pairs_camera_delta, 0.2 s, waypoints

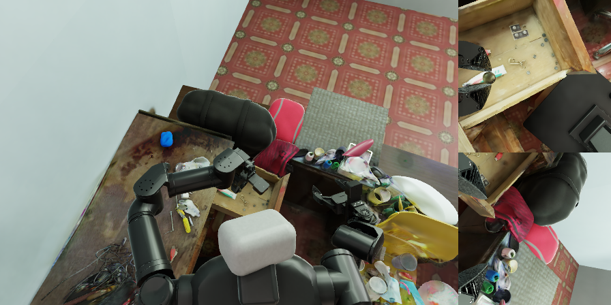R 386 121 1129, -23 -45 86, 95 -28 11, 92. L 45 161 1212, 0 54 84, -72 58 -37, 18. Camera 1198, -1 -42 -91

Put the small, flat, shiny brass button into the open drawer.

L: position x=+2 y=+24 z=+59 rotation rx=-0.3 ry=+4.5 rz=+14.3 grip=-18
